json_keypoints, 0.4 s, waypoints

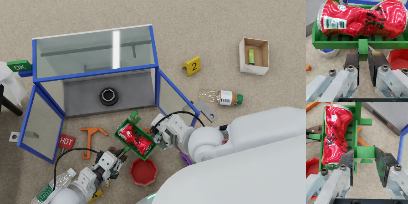R 369 -8 161, 46 35 -82, 59 -81 -1, 27. L 343 100 92, 50 -69 -53, -81 -59 0, 13. Camera 103 66 1172, 34 -9 -94, -25 -97 0
{"right": {"points": [313.3, -49.7, 259.4, 354.7, 11.1, 161.7, 382.5, -27.3, 161.1]}, "left": {"points": [283.6, 182.3, 155.2, 329.9, 90.2, 91.6, 356.5, 109.5, 91.5]}}

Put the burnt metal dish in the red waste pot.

{"right": {"points": [311.7, -50.1, 257.9, 360.7, -0.6, 159.7, 372.5, -16.8, 159.5]}, "left": {"points": [279.5, 189.1, 161.1, 319.4, 92.0, 98.0, 359.0, 120.8, 97.9]}}
